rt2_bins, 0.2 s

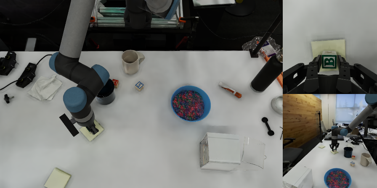R 604 -202 37, 0 0 -100, -77 -64 0, 34. Camera 964 19 1060, -45 0 -89, 0 100 0

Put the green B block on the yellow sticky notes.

0 129 128 130 127 128 128 98
